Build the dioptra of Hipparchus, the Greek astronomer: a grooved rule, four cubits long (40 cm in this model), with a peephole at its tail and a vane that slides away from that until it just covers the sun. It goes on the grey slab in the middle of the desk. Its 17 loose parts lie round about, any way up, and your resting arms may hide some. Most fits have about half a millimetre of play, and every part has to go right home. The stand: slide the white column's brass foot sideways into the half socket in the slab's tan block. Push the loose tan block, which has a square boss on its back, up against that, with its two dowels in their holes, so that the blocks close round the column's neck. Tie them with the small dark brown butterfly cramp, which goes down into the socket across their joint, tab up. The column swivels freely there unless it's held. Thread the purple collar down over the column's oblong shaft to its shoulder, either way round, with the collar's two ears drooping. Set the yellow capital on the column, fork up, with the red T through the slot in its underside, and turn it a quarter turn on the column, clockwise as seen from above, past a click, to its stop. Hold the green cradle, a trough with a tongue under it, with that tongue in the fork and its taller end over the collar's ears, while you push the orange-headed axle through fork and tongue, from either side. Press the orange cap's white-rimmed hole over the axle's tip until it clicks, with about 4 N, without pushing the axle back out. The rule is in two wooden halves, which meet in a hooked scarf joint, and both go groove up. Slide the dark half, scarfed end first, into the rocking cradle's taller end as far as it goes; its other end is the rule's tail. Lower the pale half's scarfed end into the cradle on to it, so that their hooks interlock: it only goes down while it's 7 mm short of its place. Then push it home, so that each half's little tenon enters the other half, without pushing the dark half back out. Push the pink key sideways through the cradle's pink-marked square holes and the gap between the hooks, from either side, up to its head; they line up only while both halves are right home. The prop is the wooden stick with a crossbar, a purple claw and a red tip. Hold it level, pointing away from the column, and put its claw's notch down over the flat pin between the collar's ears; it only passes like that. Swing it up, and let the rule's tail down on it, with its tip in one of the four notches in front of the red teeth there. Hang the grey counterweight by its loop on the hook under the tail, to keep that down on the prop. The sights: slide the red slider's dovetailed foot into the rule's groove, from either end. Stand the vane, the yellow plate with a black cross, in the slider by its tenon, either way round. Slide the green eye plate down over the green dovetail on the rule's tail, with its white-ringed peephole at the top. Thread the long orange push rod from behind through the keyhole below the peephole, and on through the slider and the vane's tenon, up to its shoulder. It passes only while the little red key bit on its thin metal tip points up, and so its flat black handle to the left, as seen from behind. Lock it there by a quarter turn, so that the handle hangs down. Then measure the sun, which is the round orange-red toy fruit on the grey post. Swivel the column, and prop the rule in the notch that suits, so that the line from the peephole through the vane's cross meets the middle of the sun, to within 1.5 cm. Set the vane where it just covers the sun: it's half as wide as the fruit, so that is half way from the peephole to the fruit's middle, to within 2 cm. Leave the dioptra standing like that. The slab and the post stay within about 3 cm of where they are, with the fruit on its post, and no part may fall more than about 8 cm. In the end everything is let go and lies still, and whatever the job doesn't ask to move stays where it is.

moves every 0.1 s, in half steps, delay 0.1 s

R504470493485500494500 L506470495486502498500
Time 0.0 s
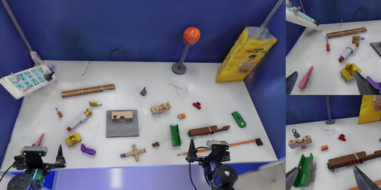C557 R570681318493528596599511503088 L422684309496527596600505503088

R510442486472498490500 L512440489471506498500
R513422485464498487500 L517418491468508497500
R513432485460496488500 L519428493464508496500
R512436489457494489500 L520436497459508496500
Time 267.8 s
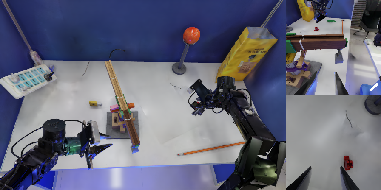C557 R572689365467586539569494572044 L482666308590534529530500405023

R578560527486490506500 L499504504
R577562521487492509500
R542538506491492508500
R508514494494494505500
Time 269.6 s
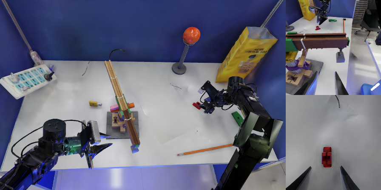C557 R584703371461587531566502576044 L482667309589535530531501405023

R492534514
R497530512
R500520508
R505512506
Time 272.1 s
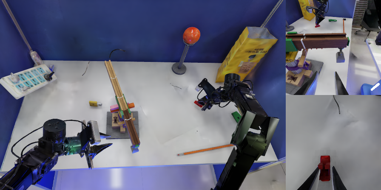C557 R582700373461587531565502576018 L482667309589535530531501405023

R460480488494504498490
R421460477491508495490
R398450464487512494490
R404456457486514492490
R417460448486518492490
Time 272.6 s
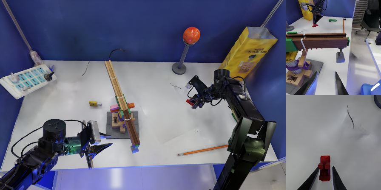C557 R565691368465589527568504574018 L482667309589535530531501405023

R423460444488520490490
R425460436490520491490
R428460433492520491490
R436462427494522492490
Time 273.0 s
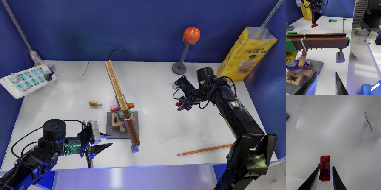C557 R549681356471592526574504567018 L482667309589535530531501405023

R439462424497522491490
R447462418498524491490
R453464413502526494490
R463466408504528495490
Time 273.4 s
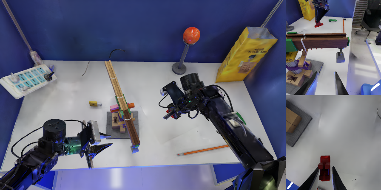C557 R536672340477593529580502560018 L482667309589535530531501405023

R469466407506528495490
R480466404509528498490
R490468401510530501490
R497472399513532506490
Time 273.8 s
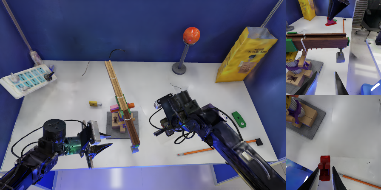C557 R529664320479591536587500550018 L482667309589535530531501405023

R500474400514534510490
R470482418510528509490
R437490438507524506490
R415500450506518502490
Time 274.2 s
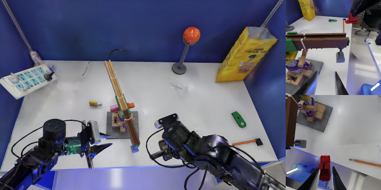C557 R522660302478588542592504540018 L482667309589535530531501405023

R409500454506514500490
R428502481506512500490
R447502503508510500490
R471500527509508498490
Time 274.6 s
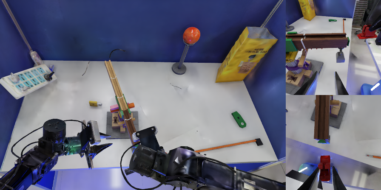C557 R507660294479588543593504537018 L482667309589535530531501405023

R480500538509506498490
R490500533509506498490
R494500519506502500490
R499498512506502500490
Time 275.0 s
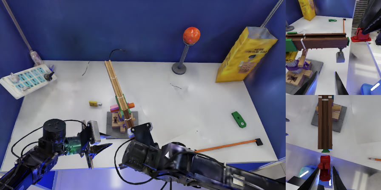C557 R505661298480587544594504535018 L482667309589535530531501405023

R499498512507502498490
R499500510507502498490
R499500510507502498490
R500500508
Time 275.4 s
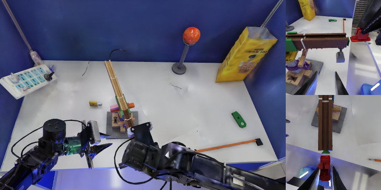C557 R505660298480587546594503535018 L482667309589535530531501405023

R500502506
hold
hold
hold
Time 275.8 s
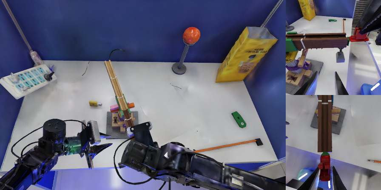C557 R505660299481586547594502535018 L482667309589535530531501405023

hold
hold
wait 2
R500496500498502499490
R500492500
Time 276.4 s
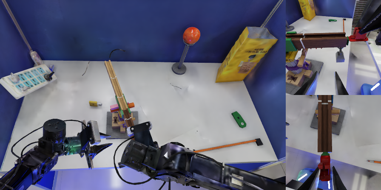C557 R505660299481586547594502535018 L482667309589535530531501405023

R502492501
R504496499
R502498499
hold
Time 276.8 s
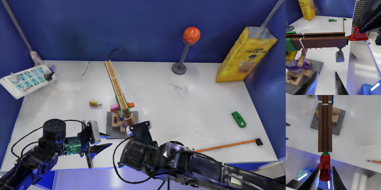C557 R505660299481586547594502535018 L482667309589535530531501405023

hold
hold
hold
hold
hold
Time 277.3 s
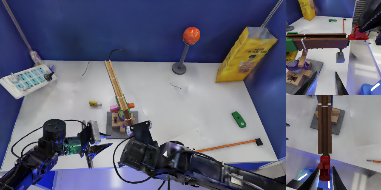C557 R505659299481586547594502534018 L482667309589535530531501405023

hold
hold
hold
R500500500499500502509
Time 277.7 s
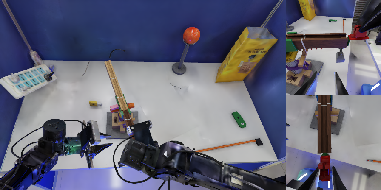C557 R505659299482586547594502534018 L482667309589535530531501405023

R498500499501500502500
R496500507
R492500514
R492500512
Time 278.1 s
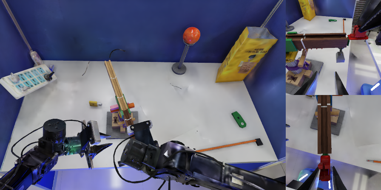C557 R505659300481586548594502533019 L482667309589535530531501405023

R492500512
R492498514
R492498514
R492500514
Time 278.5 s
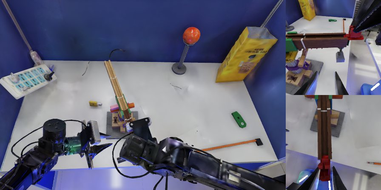C557 R504659303481586548594502533019 L482667309589535530531501405023

R492500514
R492498514
R493500508
R495500503
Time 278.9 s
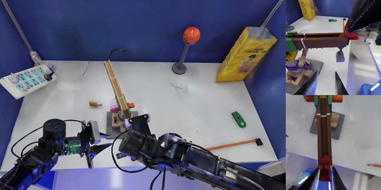C557 R503659305481586548594502533019 L482667309589535530531501405023

R496500501
hold
hold
R496500501
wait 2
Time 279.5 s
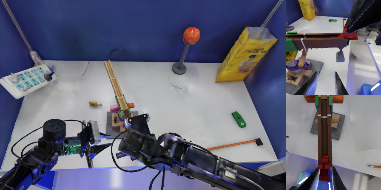C557 R503659305481586548594502534019 L482667309589535530531501405023

hold
hold
R495498515
R489498530
R491500524
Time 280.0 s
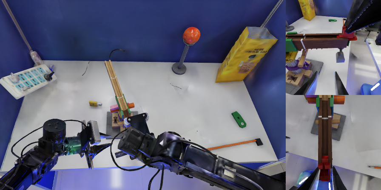C557 R502659308481586547594503533019 L482667309589535530531501405023

R492500521
R491498522
R491498524
R494498515
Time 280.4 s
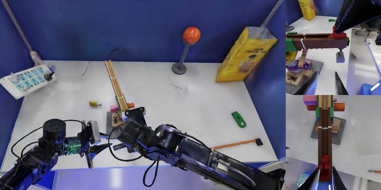C557 R500659312481586547594503533019 L482667309589535530531501405023

R495500511
R495500511
R495498515
R495498515
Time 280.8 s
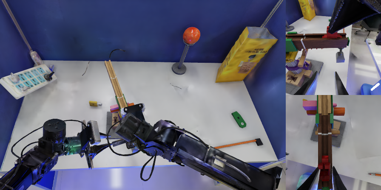C557 R499659315481586547594503534019 L482667309589535530531501405023

R494498515
R495500511
R498500506
hold
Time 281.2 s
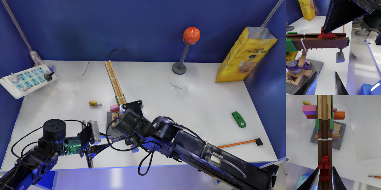C557 R498659317481586547594503534019 L482667309589535530531501405023

hold
hold
R501500498500500500490
hold
R501500498500500500514
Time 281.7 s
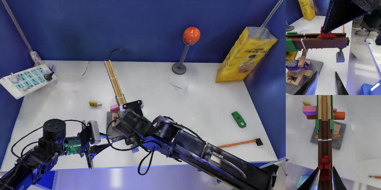C557 R498659317481586547594503534019 L482667309589535530531501405023

R501500498500500500513
R501500498500500500509
hold
hold
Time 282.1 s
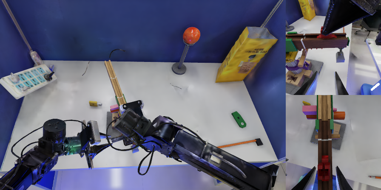C557 R498659317481586547594503534030 L482667309589535530531501405023

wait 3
R505482491
R508466479
R530448477499490504500 L491500531475486499500
R549442481496480505500 L484498562451474498500
R562454489502458513500 L476502581436466498506
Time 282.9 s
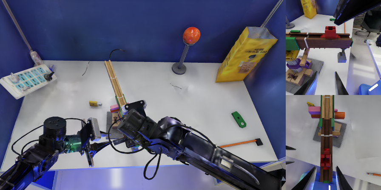C557 R503650313475585546592506539030 L481666314587538531538488408023

R564474494507442519500 L473508578432464499506
R542496498515434527500 L468512574432462499506
R516512501520432531500 L464514571432460497500
R496532501525432536500 L459518569434458497500
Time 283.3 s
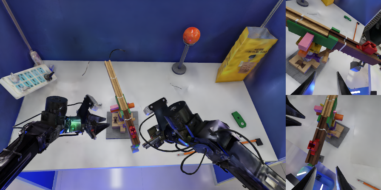C557 R514650312448577537572516567030 L475667329580550532556454431031

R487540502526434539500 L457520567434458497500
R491538495534440541500 L455522562435458495500
R497530489539444543500 L454524557435458495500
R509522478548448543500 L457526554435456495500
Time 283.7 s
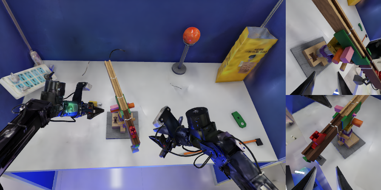C557 R515660310421556525540517590030 L468670342573561530568432471031

R515518469552452543500 L460526551437454496500
R507502477537468530500 L466530546437454496500
R497488489521482514500 L469530547437454496500
R496486499508492507500 L475534543437452496500
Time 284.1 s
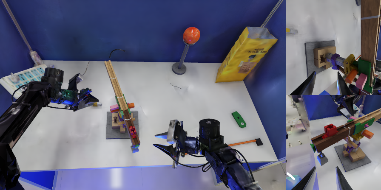C557 R518662307409536519521502598030 L462675353568569525567428518031

R499494498 L476536539438450498500
R497496497 L475538534439448501500
R497496497 L473540534439448501500
L471544529439448501500
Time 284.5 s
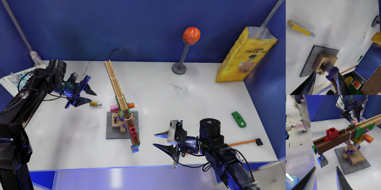C557 R518662306408535518519501598030 L458681362562577518554442561031

L470548524439446503500
L470550518440446505500
L471550514442446506500
L469554507441444508500
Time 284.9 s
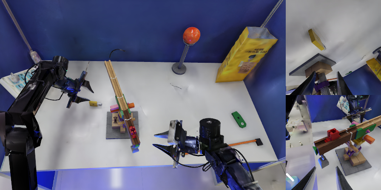C557 R517662306408534517519501598030 L454690368556583509530470590031

L468554503441444508500
L478534498460462507500
L488512490480482504500
L496498493493494502500
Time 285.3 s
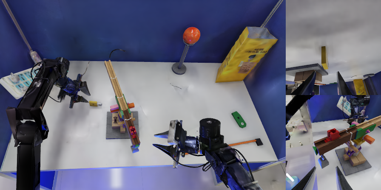C557 R517662306408534517519501598030 L450697370551586501508493599031

L498496493
L498496493
L498496493
L499496496
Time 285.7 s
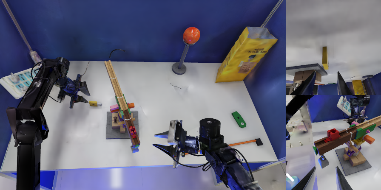C557 R517662306408534517519501598030 L450697369551586501507495600031

L499496496
hold
hold
hold
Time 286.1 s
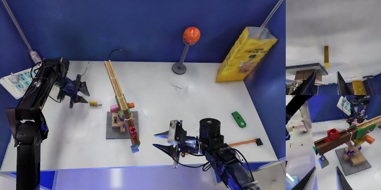C557 R517662306408534517519501598030 L450697369551586501507495600031

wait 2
L510518501496500499500
L523536500494500500500
L527550500492498500500
L527552500491498502500
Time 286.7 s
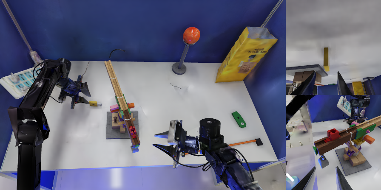C557 R517662306408534517519501598030 L453701369551586498507498600031

L520542502
L512534501
L506520502
L502512501
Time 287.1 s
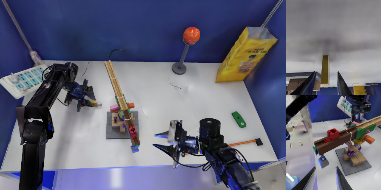C557 R517662306408534517519501598030 L456706368550586497506500600031

L499508502500500500469
L500508500498500499469
L500508500498500499482
L498508499498500499492
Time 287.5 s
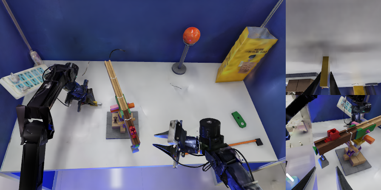C557 R517662306408534517519501598030 L456706369550586497506500600008

L500508500498500499492
L499508498498500499492
L499474498
L499442498
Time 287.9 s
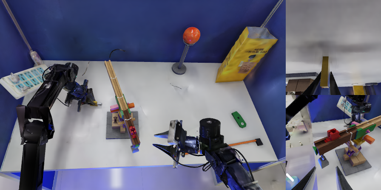C557 R517662306408534517519501598030 L456706369551586497506500600008

L501448498
L501472496
L501490496
L502490501
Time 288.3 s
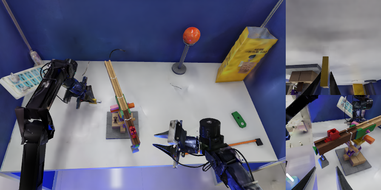C557 R517662306408534517519501598030 L456700369550586496506501600008

L502490501
L502492501
L502492501
L502494501
L502494501
L500494500
L500494500
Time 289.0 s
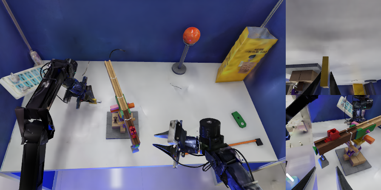C557 R517662306408534517519501598030 L456700369550586496506501600008

hold
hold
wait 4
L508466494518520495492
L516432488536540492492
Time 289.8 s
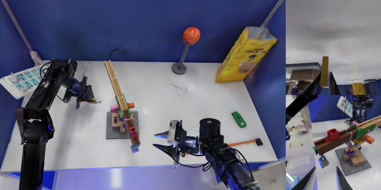C557 R517662306408534517519501598030 L456698367551586496509499600008

L520408487550552492492
L522412483554556493492
L521420477554556495492
L522422475554558495492
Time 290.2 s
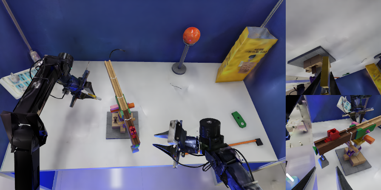C557 R517662306408534517519501598030 L459681363555583506539468587008

L521422473554556495492
L517426470555556497492
L517428465557554498492
L518428466557554498492
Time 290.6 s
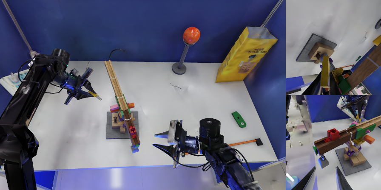C557 R517662306408534517519501598030 L462667356560579513562444555008

L518432461558554501492
L516436459558552501492
L515438456560552501492
L515440456562552502492
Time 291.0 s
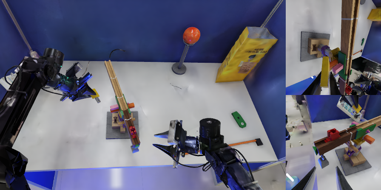C557 R517662306408534517519501598030 L464654346566573519573432511008

L516444455562550504492
L516446453562550504492
L514448452563548504492
L513452450563548504492
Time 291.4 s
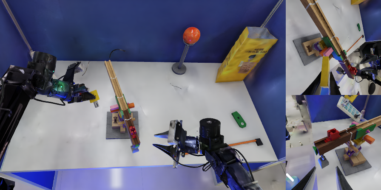C557 R517662306408534517519501598030 L466644336570567524570438465008

L511454447565546507492
L511458447565546507492
L511462447567546507492
L511466447567544507492
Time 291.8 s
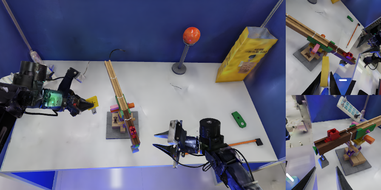C557 R517662306408534517519501598030 L467637324575559528557462427008

L521474450566544509492
L531482453566542509492
L564508479550532508492
L592528506533520508492
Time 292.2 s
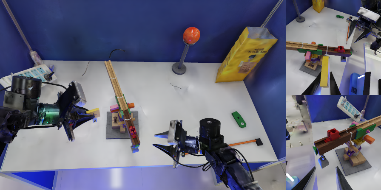C557 R517662306408534517519501598030 L473634314580553529537495407008

L608540524517506505492
L610536522508496500492
L602530515506492495492
L593526509505492491492
